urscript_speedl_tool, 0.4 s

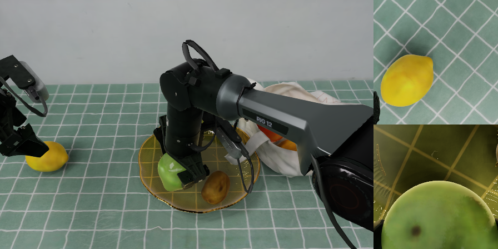R -24 499 367, -11 99 7, 46 11 -88, 77. L -282 395 366, 28 92 27, 66 2 -75, 88. Camera 546, -1 72 70, 100 2 0

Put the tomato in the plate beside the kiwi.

speedl(in_tool([0.000, 0.000, 0.000, 0.00, 0.00, 0.01]), a=5) # right
rq_move(24) # right
speedl(in_tool([0.000, 0.000, 0.000, 0.00, 0.00, 0.00]), a=5) # left
rq_move(30) # left
